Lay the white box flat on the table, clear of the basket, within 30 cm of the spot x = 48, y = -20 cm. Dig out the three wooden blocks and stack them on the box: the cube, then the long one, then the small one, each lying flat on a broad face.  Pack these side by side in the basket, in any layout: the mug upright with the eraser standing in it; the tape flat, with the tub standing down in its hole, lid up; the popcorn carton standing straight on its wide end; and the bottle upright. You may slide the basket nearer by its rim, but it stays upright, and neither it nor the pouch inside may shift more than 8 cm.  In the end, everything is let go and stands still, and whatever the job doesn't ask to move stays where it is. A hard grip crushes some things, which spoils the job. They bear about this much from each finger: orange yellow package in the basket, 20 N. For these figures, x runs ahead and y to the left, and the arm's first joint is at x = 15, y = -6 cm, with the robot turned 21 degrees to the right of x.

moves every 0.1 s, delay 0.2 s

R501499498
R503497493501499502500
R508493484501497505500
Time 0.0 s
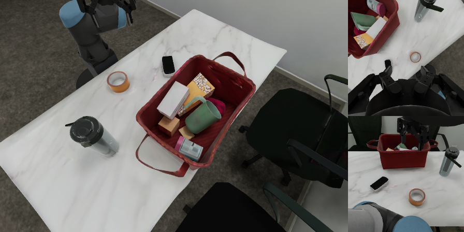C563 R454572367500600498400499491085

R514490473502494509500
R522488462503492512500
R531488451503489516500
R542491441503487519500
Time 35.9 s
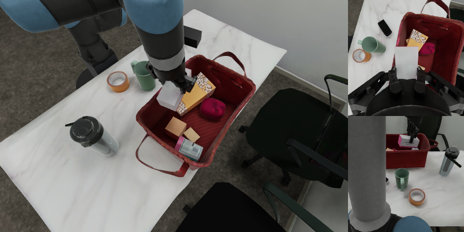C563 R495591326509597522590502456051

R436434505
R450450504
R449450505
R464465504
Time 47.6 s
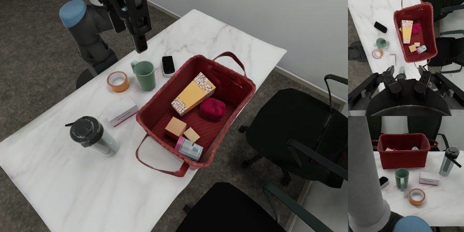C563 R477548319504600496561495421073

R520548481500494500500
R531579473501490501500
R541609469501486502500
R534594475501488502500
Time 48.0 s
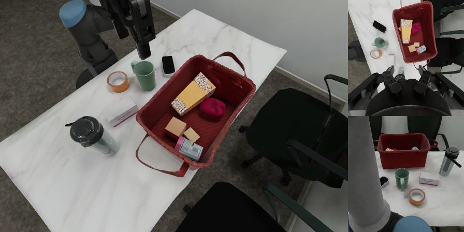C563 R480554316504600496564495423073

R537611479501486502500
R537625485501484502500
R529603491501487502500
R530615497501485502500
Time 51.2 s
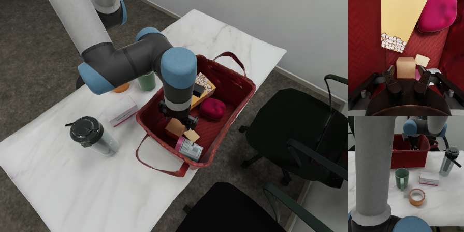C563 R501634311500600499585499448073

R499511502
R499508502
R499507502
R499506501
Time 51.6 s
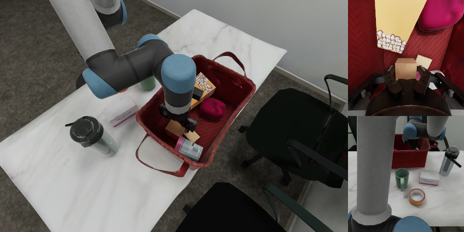C563 R501636311500600499585499448073

R499504501
R500502501
hold
hold
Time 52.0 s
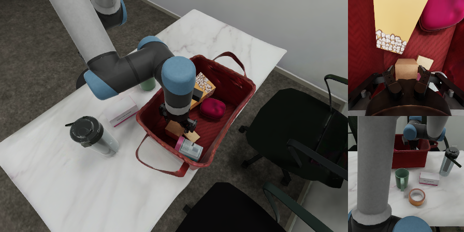C563 R501637311500600500585500448073

hold
hold
R500499500500500500460
R500499500500500500460
R500499500500500500460
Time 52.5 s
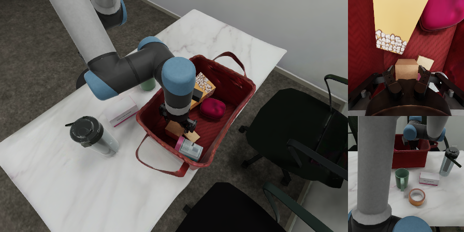C563 R501637311500600500585500448073

hold
R500499499500500500460
R500499499500500500460
R500499499500500500460
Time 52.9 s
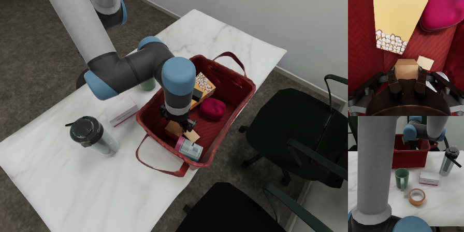C563 R501637311500600500585500448057

R500499499500500500460
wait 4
R500487500
R500475500
R500463500
R500454500
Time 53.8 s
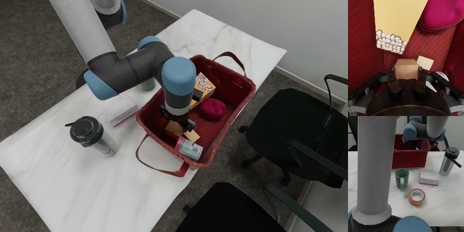C563 R501635311499600500585501448057

R495447502
R490441504
R483437506
R478435508
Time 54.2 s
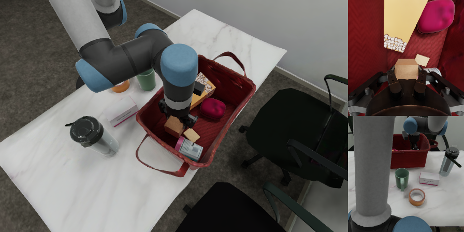C563 R500624312499600500585501448057

R473434510
R470434511
R468433512
R466433513
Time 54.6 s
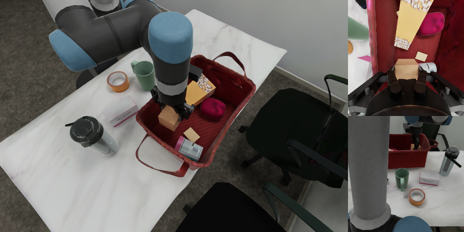C563 R494608314499600500585501448057

R464433514
R463433514
R462434515
R461434515
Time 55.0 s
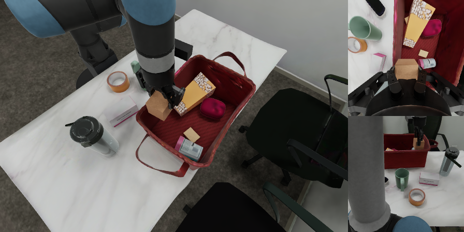C563 R487595316499600500585501448057

R460434516
R459433516
R458433516
R457433517
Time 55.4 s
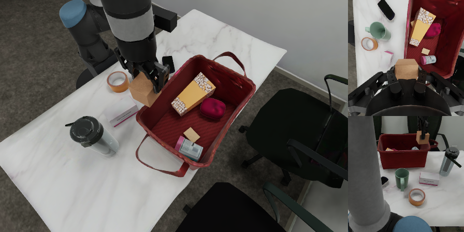C563 R476577320499600500585501448057

R467449513
R477465510
R487480506
R493489503
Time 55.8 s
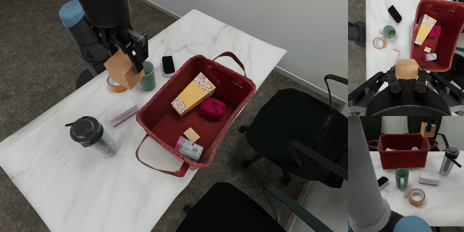C563 R468565323499600500585501448057

R497494502
R499497501
hold
hold
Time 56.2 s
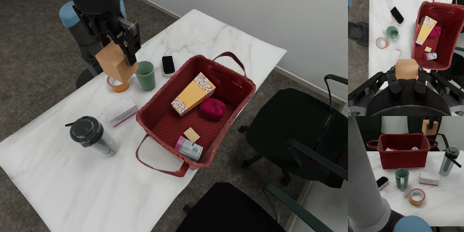C563 R467563324499600500585500448057

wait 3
R498508498500501500490
R493527495500504500490
R484555493500509500490
R473586494500514500490
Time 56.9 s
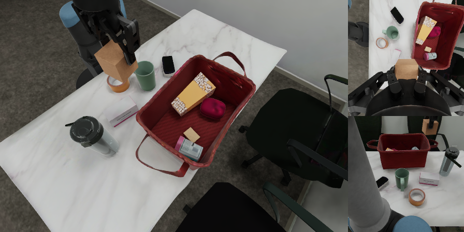C563 R466563324500600500585500448057

R462612499500518500490
R467595502500516500490
R461604511500517500490
R457607521500518500490
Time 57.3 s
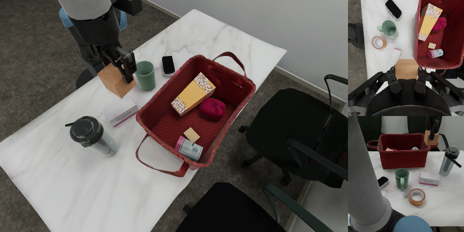C563 R459586323500600499578500437057

R455609530500519500490
R457602535500518500490
R465581533501515500490
R476554525501511500490
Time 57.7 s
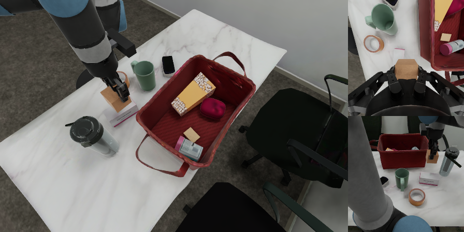C563 R449611328500600499568500426057

R485532517501507500490
R492517510500504500490
R496509506
R498505504
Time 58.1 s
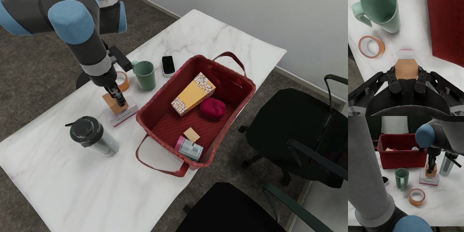C563 R445620332500600499563500422057

R499503502
R499502502
hold
hold
